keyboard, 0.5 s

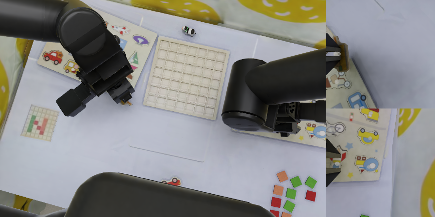R 350 742 77, 62 78 -9, -13 0 -99, 16. L -104 740 155, 8 99 -8, -59 12 80, 7. Camera 821, 0 99 16, 100 0 0

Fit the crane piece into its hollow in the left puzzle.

L> a64 r2 w122 k3 q9 x7
